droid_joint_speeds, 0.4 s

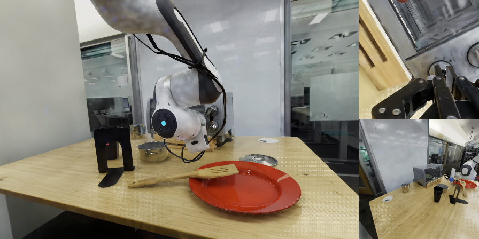R joints -39 44 17 -101 146 137 -54, 761 -258 120, 98 0 -18, 16 -46 87, 12. Camera 79 -474 246, 88 46 -13, 45 -89 -7

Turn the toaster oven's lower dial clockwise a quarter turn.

[-0.33, 0.12, 0.39, 0.05, -0.11, 0.18, 1.78, 1.00]
